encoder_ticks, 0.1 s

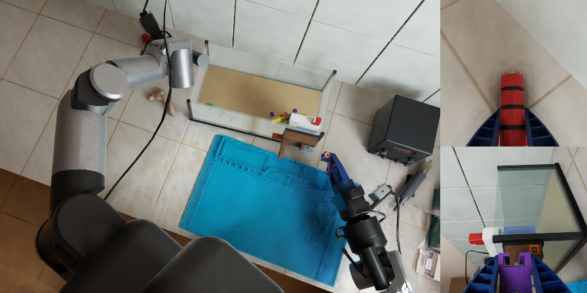R joints -44 -51 69 -69 -29 -45 29, 486 -67 107, 55 84 -1, -1 0 -100, 32. L joints -67 61 -92 -58 52 63 -21, 469 569 9, 19 68 -71, 96 -28 -1, 24. Camera 127 12 1055, 21 17 -96, 64 -77 0
1553,1466,2838,1265,1719,1534,2380,32,1280,2742,1000,1384,2636,2763,1804,24

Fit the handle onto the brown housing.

1543,1519,2842,1309,1724,1537,2370,0,1280,2742,1000,1384,2636,2763,1804,0
